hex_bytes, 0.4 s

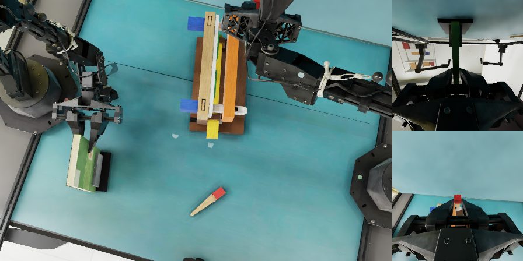R 128 723 445, 3 53 85, 99 11 -10, 18. L -254 866 167, -6 26 -96, 100 1 -6, 15. Camera 979, 0 97 23, 100 0 0

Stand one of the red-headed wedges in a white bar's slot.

7877F7848819808807FFF800800800800800800FFF
